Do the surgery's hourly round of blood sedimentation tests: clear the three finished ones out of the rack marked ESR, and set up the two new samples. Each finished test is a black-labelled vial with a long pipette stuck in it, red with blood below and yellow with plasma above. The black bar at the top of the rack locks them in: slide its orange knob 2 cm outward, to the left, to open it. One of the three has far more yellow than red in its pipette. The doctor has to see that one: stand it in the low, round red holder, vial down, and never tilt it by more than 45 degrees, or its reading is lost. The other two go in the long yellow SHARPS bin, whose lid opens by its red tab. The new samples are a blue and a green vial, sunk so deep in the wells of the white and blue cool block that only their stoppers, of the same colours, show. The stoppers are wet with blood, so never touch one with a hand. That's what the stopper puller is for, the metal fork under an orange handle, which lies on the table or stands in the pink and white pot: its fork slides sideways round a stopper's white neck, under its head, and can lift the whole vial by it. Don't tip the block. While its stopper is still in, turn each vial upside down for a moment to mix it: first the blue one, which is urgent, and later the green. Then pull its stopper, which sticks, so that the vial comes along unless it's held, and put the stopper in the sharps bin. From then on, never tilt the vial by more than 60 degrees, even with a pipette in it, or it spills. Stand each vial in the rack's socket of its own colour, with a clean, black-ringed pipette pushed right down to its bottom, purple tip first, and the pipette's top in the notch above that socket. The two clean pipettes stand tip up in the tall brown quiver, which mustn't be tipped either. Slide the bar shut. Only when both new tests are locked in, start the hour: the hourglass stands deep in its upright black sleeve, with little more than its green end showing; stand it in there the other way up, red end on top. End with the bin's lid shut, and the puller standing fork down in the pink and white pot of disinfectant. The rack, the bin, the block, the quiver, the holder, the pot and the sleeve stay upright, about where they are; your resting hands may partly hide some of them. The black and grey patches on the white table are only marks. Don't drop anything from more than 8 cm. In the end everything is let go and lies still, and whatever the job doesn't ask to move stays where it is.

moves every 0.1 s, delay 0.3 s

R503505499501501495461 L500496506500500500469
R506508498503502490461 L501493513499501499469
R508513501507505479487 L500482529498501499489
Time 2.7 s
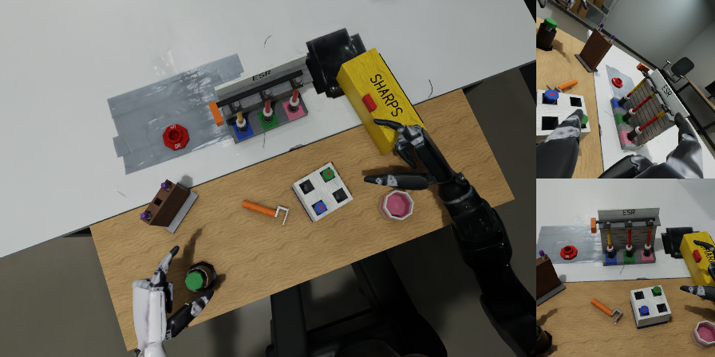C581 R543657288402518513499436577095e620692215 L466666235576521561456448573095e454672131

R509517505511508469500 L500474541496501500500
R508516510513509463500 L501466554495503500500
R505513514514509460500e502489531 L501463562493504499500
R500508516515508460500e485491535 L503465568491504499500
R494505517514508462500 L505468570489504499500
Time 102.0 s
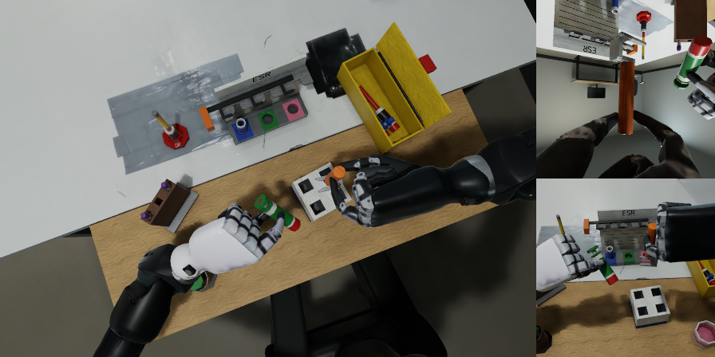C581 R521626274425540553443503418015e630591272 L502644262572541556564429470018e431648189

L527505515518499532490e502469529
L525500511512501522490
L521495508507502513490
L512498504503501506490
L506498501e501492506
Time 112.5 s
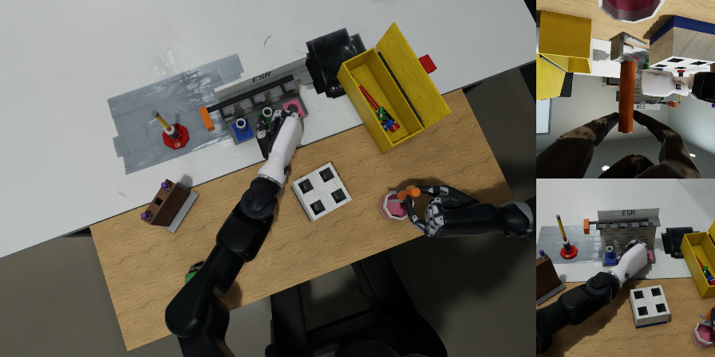C581 R566672271438540568428505431015e663615254 L497695317456553573585499552018e468665218

R501498500
R501498500
R500497500
R500498500
hold
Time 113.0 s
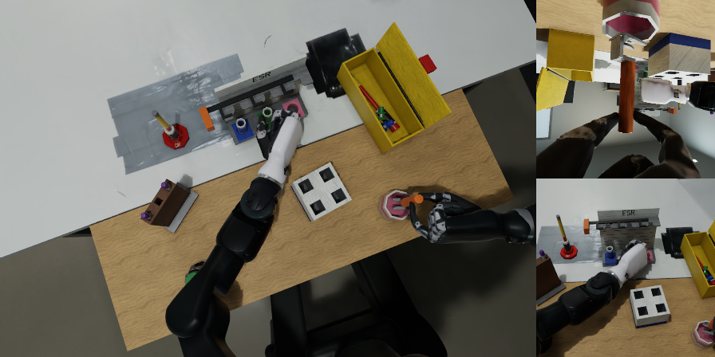C581 R567674269439541567428505431015e664616252 L497695317456553573585499552018e468666218

hold
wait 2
R500506500 L500500500500500500521
R500512500 L500500500500500500521
R501520500 L501499495499500500515
R500526499e501526496 L502497491499500501505
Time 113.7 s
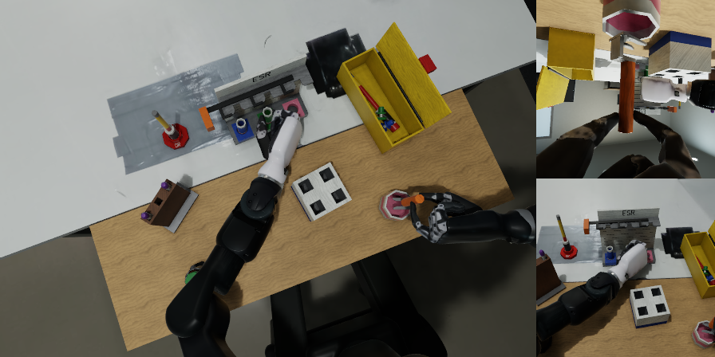C581 R567674269438540568427505431015e664617252 L497695317456553573585499552018e468666218

R500528498e502530493 L502492484
R501531496497500499490 L500489478500498500500
R502524495497500499490 L487484473500497500500
R500514496 L475481471500496500500
R499506498499499500526e504513491 L459476466500491500500
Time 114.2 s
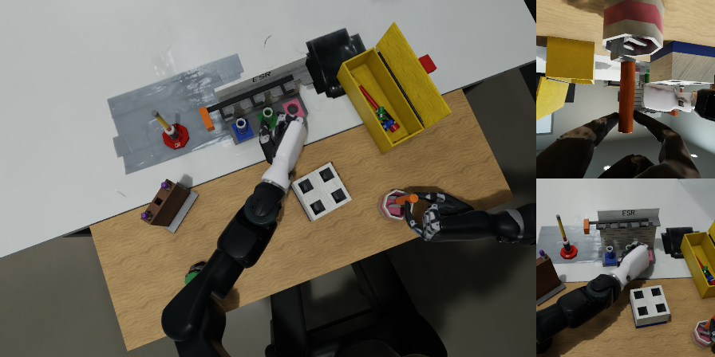C581 R567682270439539569427505432015e664625251 L500692312456554572585499553028e464666215

R499503499499499500526e506514489 L452471460499488500500
R500505496498500499516 L452469457499488501500
R500506494498499499505 L452468457500487501500
R499503496 L453468457500486501500
R499502498e504510491 L454468457500487501500
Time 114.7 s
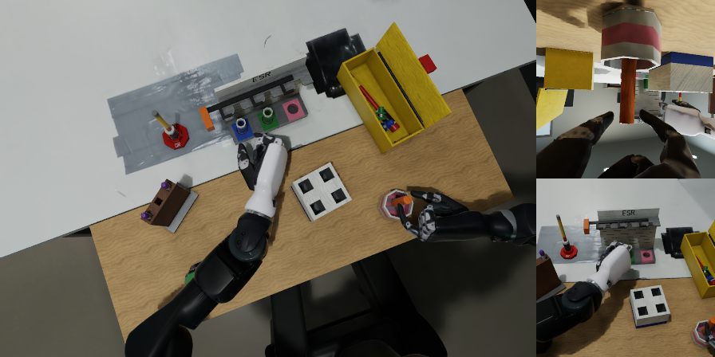C581 R567685270438539568427504432031e665630248 L483679295446554565577500564028e449663203

R499502498e505512489 L456468459500489501500e467471472
R501504497 L456469460500491501500e466465470
R501506495 L464482473501494502500
R500504497 L472494486501497502500
R499502499 L484509495
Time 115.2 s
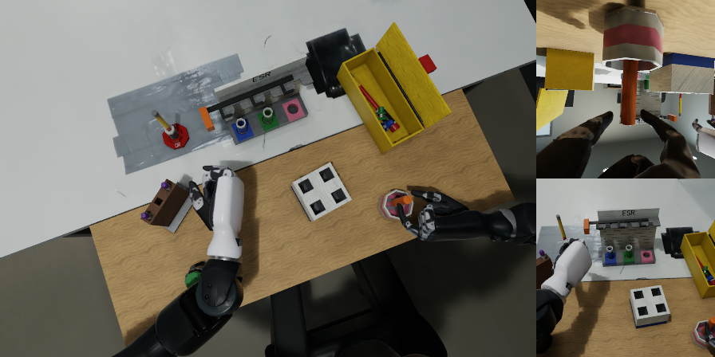C581 R567685270438539568427505431031e667633246 L463665274434555551562501579028e436655190

Re503510492 L492515499
Re503509492 L496511500
L498506499
R501501499
hold
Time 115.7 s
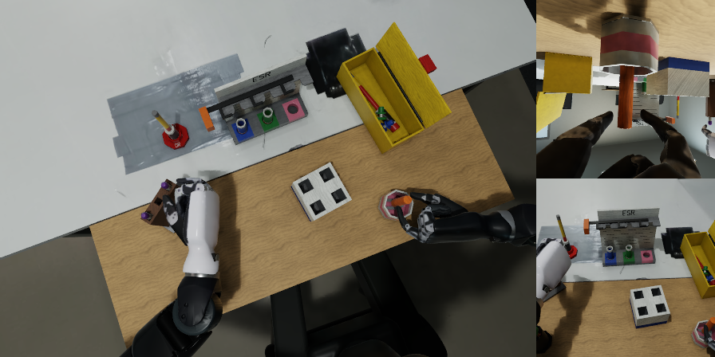C581 R567685269438539568428504431031e667634244 L455665272431552550560501580028e431651183

hold
hold
hold
hold
R503497498 L496501502
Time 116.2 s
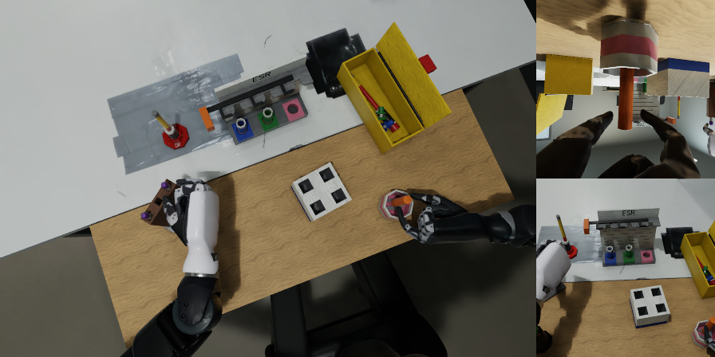C581 R567686269438540567428504431031e667635243 L455665272431553550559501580028e431651183

R506494495 L491501504
R513488489500502500500 L486503506
R518483486500503500500 L483505508
R526483487496511502500 L487504506
R533485490493518503500e523482466 L492501503
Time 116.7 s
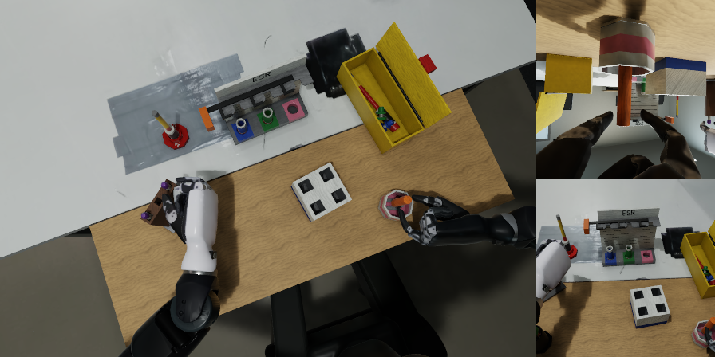C581 R568684266438540567428504431031e670633241 L453667273432553551560500580028e431651183

R537490501485527505500e521487465 L497499501501499500468
R538494511479535508500 L498499500501499500468
R532497521476536510472 L499499500500500500493
R525496526475534512472 L499499500500500500494
R519495535475532513491 L499499500500500500494
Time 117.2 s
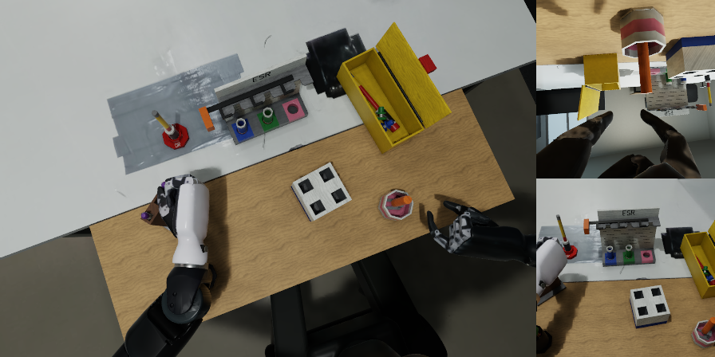C581 R582676267461548579408487462031e677628231 L450668275432553551560500580010e430650183

R515496538474530516505 L499499500500500500494
R510495543474527518500
R507493546474524520500
R504491553474521522500
R502489557474518523500e483527517
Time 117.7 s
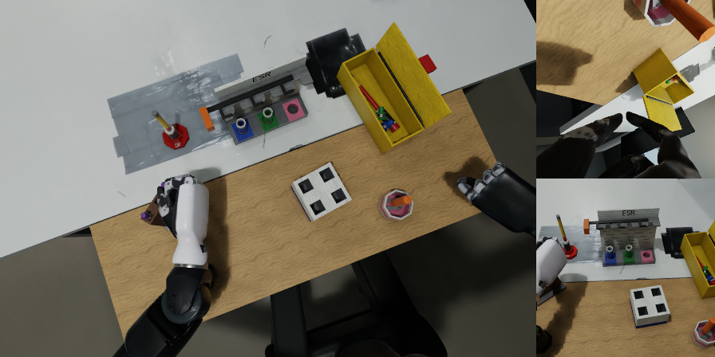C581 R592675282485580559412462530004e677632227 L450668275432553551560500580010e430650182

R497490558476514524500e478533520
R492494557476512527500
R488500548480507522500
R485500542486505518500
R484499528492502513500
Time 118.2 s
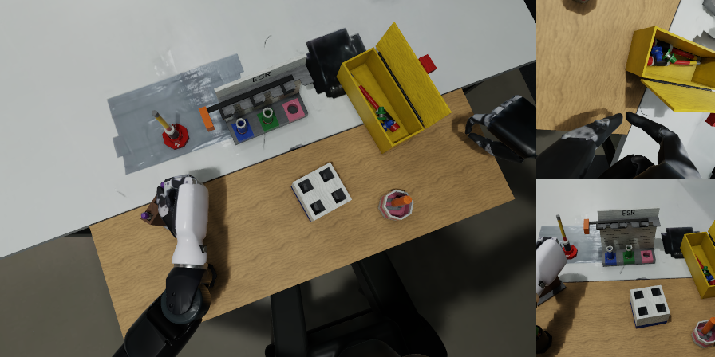C581 R592675305462590519444461573004e670642234 L450668275432553551560500580010e430650182

R485500518495501508500
R490500508497500504500
R494499503
R497498500
hold
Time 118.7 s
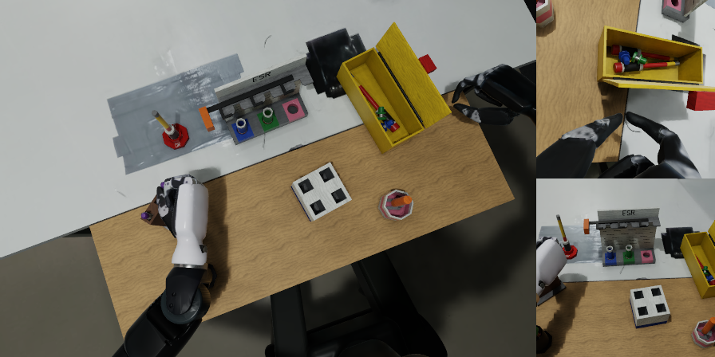C581 R587675317446584509455462581004e662649242 L450668275432553551560500580010e430650182

hold
hold
hold
hold
hold
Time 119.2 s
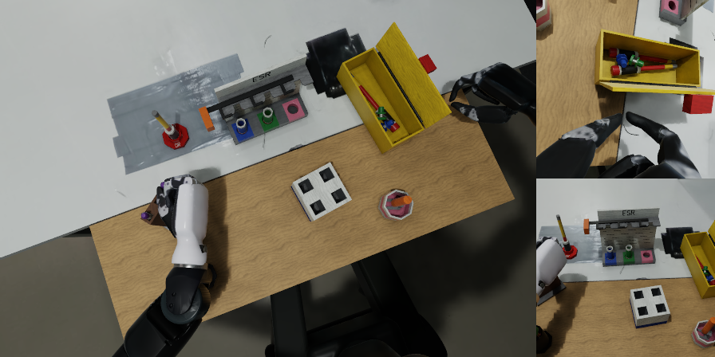C581 R587675317446584509455462581004e661649243 L450668275432553551560500580010e430649183

R495500498 L500495500
R490498495500499499500 L500489500
R483496490501496499500 L499474500
R476493486501494500500 L499460501
R472495485501493500500 L499448502
R470497484501491500500 L499444502503500502494
R469501488501491500500 L499444501502500502494
R470503494500492500500 L500445501e491456511
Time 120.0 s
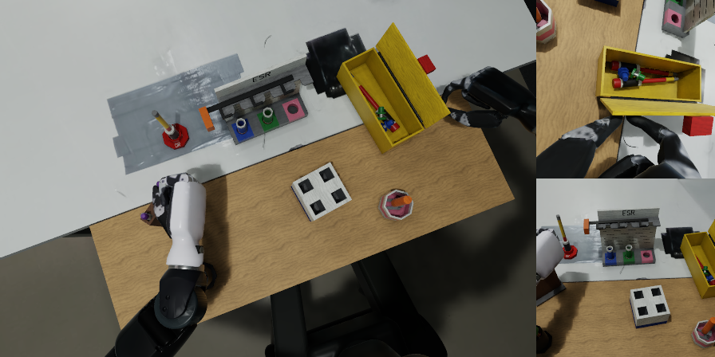C581 R579673313446584505450463578004e659650245 L450657274433555549560501580010e428642185

R470506495501493501500 L499448502503500502494e492455509
R471509496502494501500 L499451502503500503494
R476518493500497501500 L498460501503500499494
R480523492 L498466500504500495494
R486524493 L496482496503499483494
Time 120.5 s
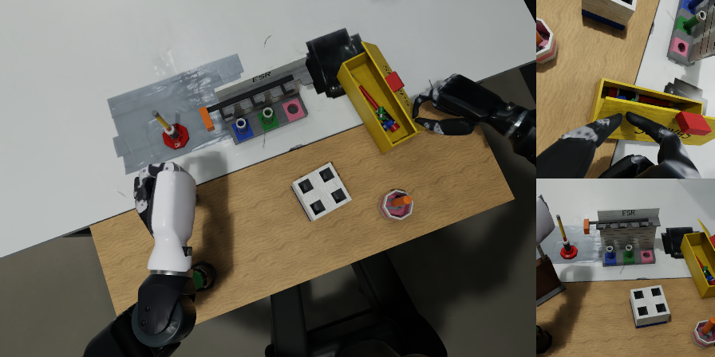C581 R566677308446584498440463571004e653654249 L450635274432555549560502580010e424627188

R491524493 L495495494502500472494e494493479
R496519495 L493502493503499461494e494500473
R498514497 L492506493502497454494
R500506498 L496508495501498452494
R500501499 L499511496501498451494
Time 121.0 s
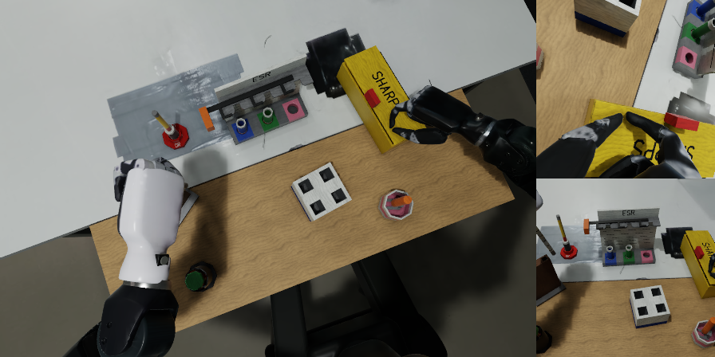C581 R559685306445584498440463571004e648659249 L451628273460575552557475579010e422622183

R500488499 L500513497501498451494e505541485
R499475499501500500500 L501516498501498451494e510550489
R488475493505498499500 L505519499501499449494
R478477489510496498500e490504505 L506521498500499449494
R464476477517492497500e483508506 L507520499500498450494
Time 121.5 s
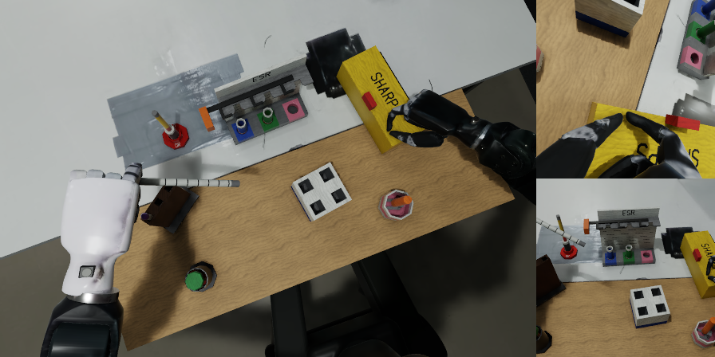C581 R559684304446584496440464571004e647660249 L454628271533577554515439577010e423634174

R452472468522489497500 L509520500500499450494
R449466463528485495500 L513520500501500449494e539563501
R451462464531483494500 L514520500501499448494e545562502
R453458465533482494500e466502518 L518521501501499448494
R455457467534482494500e461503518 L521521501501500449494
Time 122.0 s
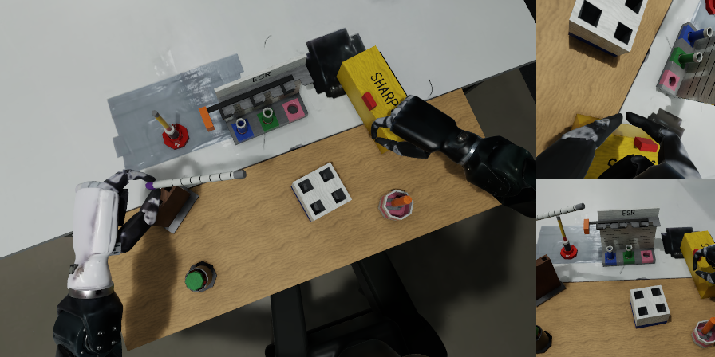C581 R544673295453587518428451549004e640660253 L459633270581522554462449577010e435659172

R454457465533482495529 L531522501502501452494
R455457467534482494529 L539523501502501457494e559539498
R455456468534481493515 L544519501500501475494e539523496
R455454471535481493505e453475526 L545514500499501493494
R453454475536482494500e450470524 L533502499
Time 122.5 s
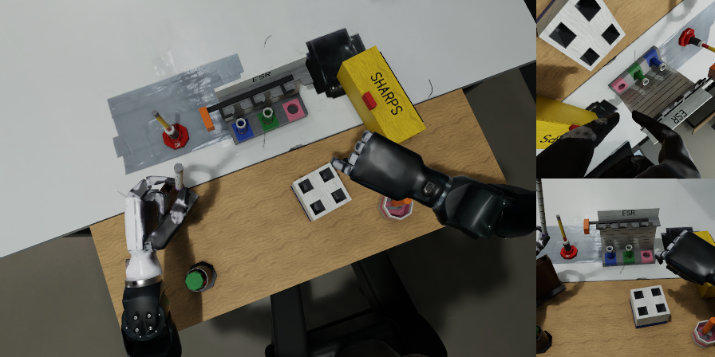C581 R525657282456572553413451496024e625656263 L468641271568451555435494576010e458682174

R450457476534483494500 L521496499
R447461478533484494500 L510497500e486493499
R444462480531484495500 L505500500e480491497
R449471484523487496500
R454478490517492497500e460456507
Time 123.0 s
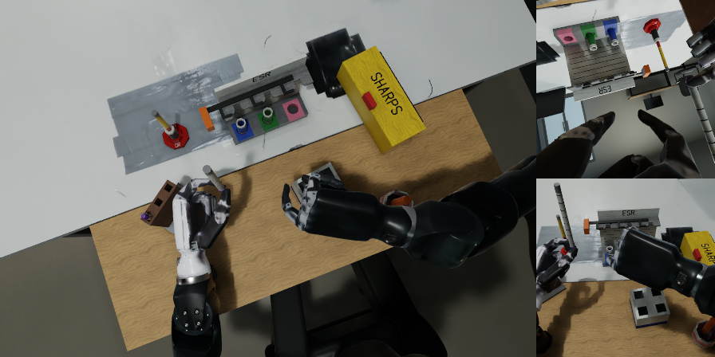C581 R504640272447542573416481450026e604642274 L482643271564446555435501576010e466687173

R467486494511495499500e473464504 Le485492499
R478487496507497500500 Le481489499
R489490498504499501500
R495495498
R498498499
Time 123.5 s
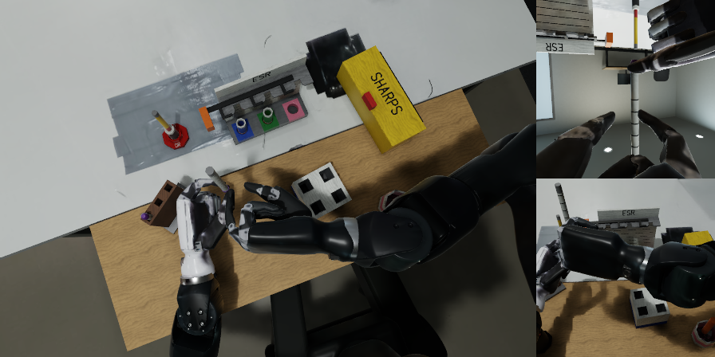C581 R485633268439526575423501436026e588627278 L482643271565447554436499576010e461684172

hold
R499498499
R499498499
hold
hold
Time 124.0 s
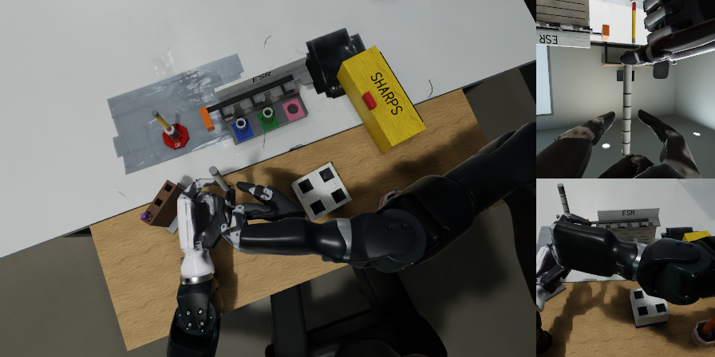C581 R484632268439525575423502436026e586626278 L482643271565447554436499577010e458683172

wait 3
R498501502
R495502504499500500500
R492504510498500500500
R489505513497500499500e497492501
R493504512e498490501
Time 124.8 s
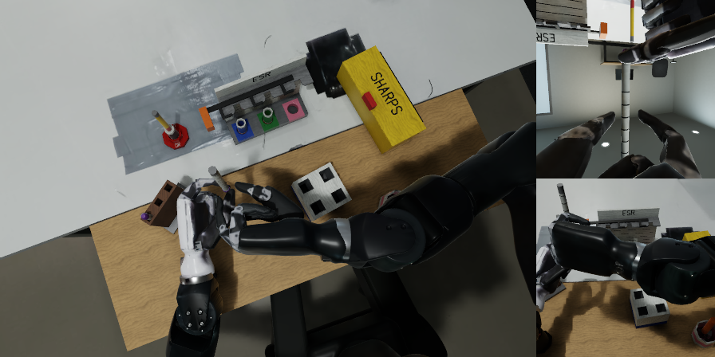C581 R483631268438524574423501436026e586625278 L482643271565447554436499577010e458683172

R497501508
R499500503500500500470
R500501502499501500470
R501501501499500499494
R501501500499500500495
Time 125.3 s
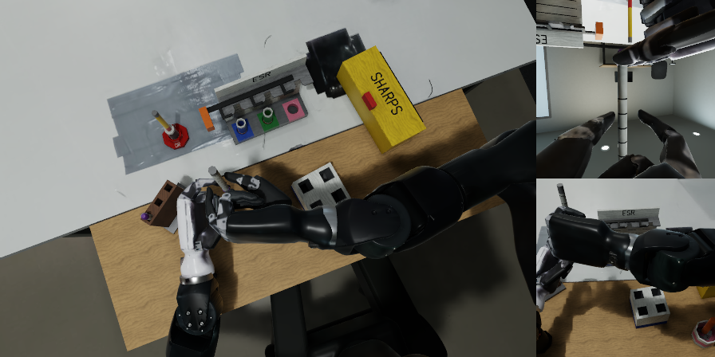C581 R480632272438526574424500435010e585624278 L482643271565447554436499576010e458683172

R501501500500500500495
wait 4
L500500500500500500527
L500500500500500500527
L499500500500500500516
L500500500500500500505
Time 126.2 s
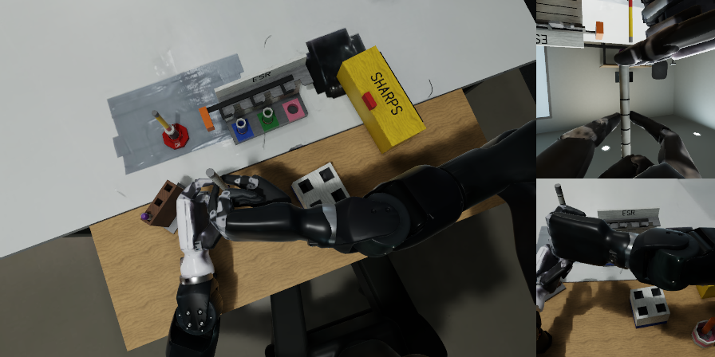C581 R480632272438526574424500435009e585623278 L482643271565447554436499576012e458683172

hold
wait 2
L494503496
L488506491
R501502503500501500495 L480507486500499504500e476484478
R501505506 L475506483500499508500e468477474
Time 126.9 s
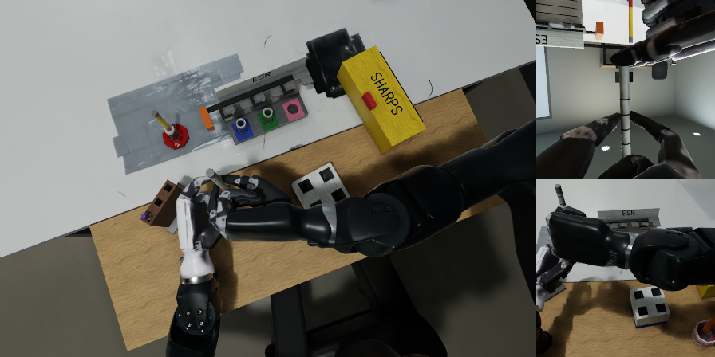C581 R480632272438526574424500435009e585624278 L482643271565447554436499577025e456681170

R505519519500506500495 L477502487499499524500
R509531531500511499495 L481498491499500536500
R514548541499519498495e505528495 L481497493501500546500
R516555546500524499495 L481499494502500551500
R509561545499519499495 L483502494501500552500
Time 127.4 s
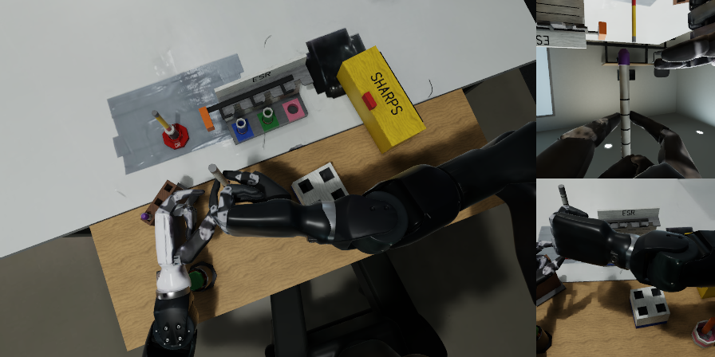C581 R481637277442525578420500440009e586628277 L473644264578466553439480576025e444671163

R502564542498513498495 L484503494501500553500e468446495
R500556539498509498495 L485504495501500553500e474449497
R499547533498506499495 L486504495501500552500
R498531522499503500495 L487505495501500551500
R499521515 L488506495501500551500
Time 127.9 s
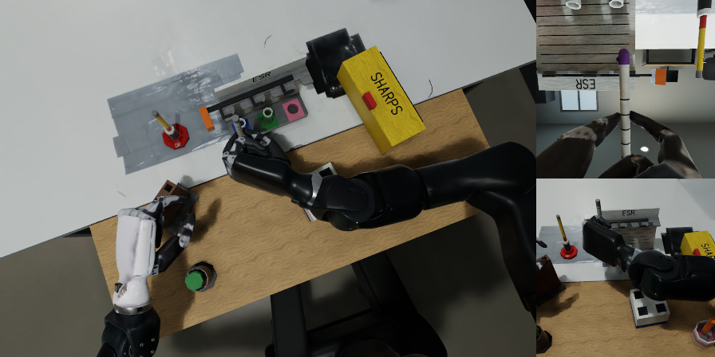C581 R485661301468524592406501467009e586641274 L466648262573542555482435574025e428649160

R498510506e498513493 L489506494501500551500
R499504501e499511494 L490506494501501551500e498492503
R499505497 L491508495501501550500e501504503
R499504497 L492511495501501548500
R499502498 L493516493500501547500
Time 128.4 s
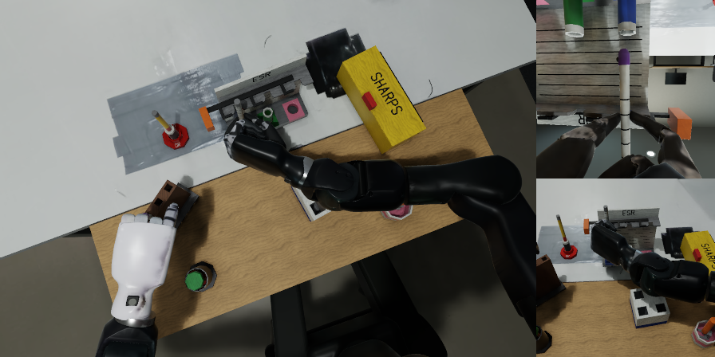C581 R485669309470524592405500469009e584647271 L457653259506582557544447572025e422635161

L490515493500501546500
L489520495499501533500e504513497
L488525497499501521500e505515494
L489525499499500509500
Re500506497 L494523501
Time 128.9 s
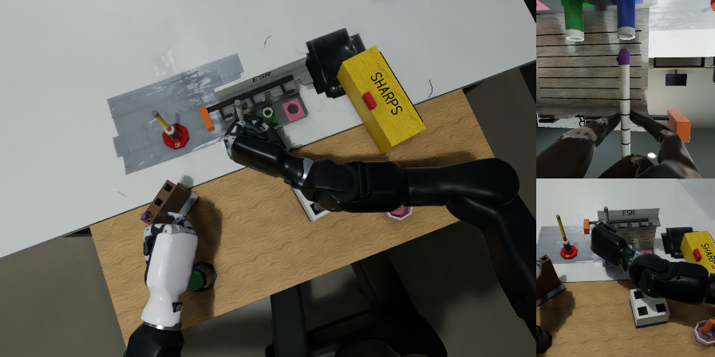C581 R485670308470524592405501469009e584649270 L450658257444557560571494571025e423636162

Re500506497 L498512502
L501505501
L502501500
hold
hold
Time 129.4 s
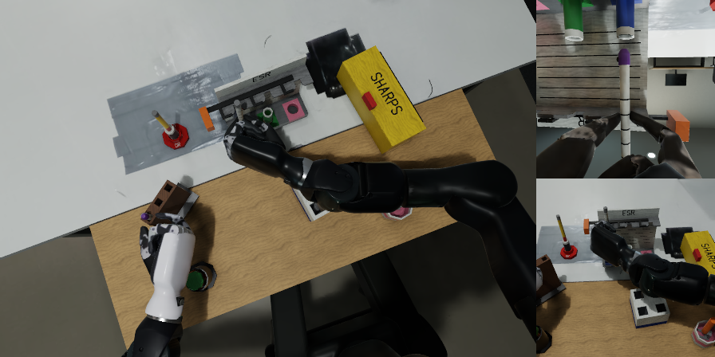C581 R485670308470524592405500469009e584650269 L446665257439553559570501571025e424640161

R500501501 L498502503
R500501502502500501495 L496503506
R499501504505501502495 L491505509500501500500
R499503506506501504495 L489507511500502500500
R498505505506501505495 L491504508
R499508505506501504495 L496502504
R499511503504500502495e498519488 L500500502501501499471
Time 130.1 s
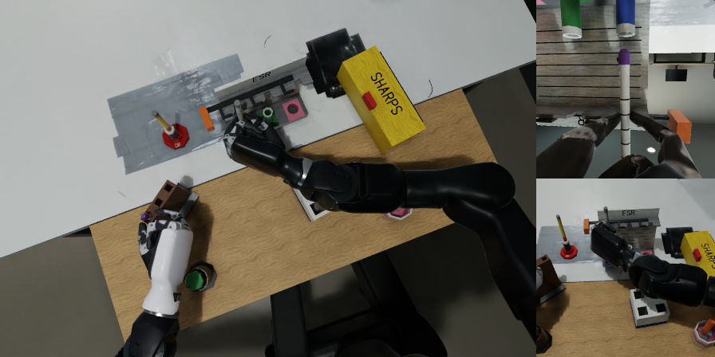C581 R484669310470518594405499469009e584652268 L443668260441553561572501569025e424640162

R500513502e498519487 L501500501501501499471
R501517501 L500500500500500500494
R501517500497501499495 L500500500500500500494
R499512501496501498495 L500500500500500500494
R498507503494500498495
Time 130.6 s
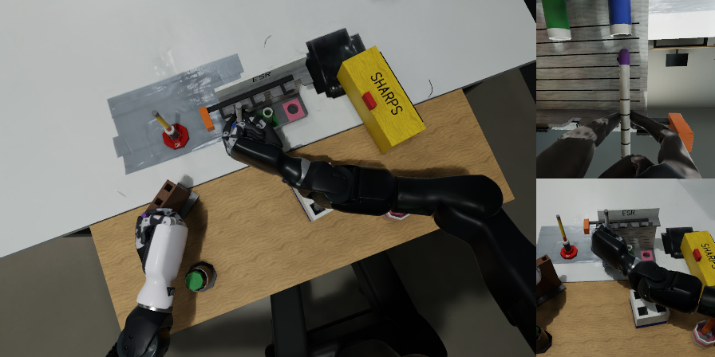C581 R483673311469510595405498469009e583657264 L442668261441553561572501569010e424640162

R498505505492500497495e497501498
R499504507492500497495e497499500
R499502505493500498495
R499502504495500498495
R499499503
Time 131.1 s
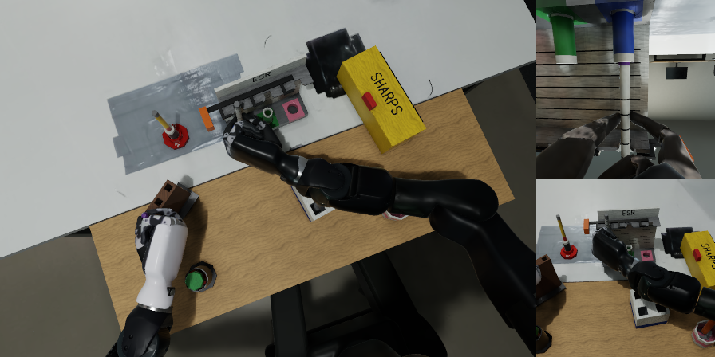C581 R483678312470521593405499470009e582659263 L442668261441553561572501569010e424640162

R499498502
R499498501
hold
R500498501
R500498501
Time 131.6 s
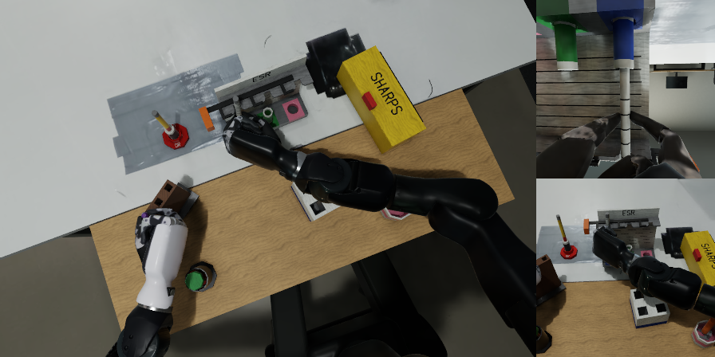C581 R483679313470526592405499470009e581658263 L442668261441553561572501569010e424640162

R500498501
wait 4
R500504500 L499494500
R500507499 L498487500
R501515499501500500495 L498472500
R500521498 L498457500
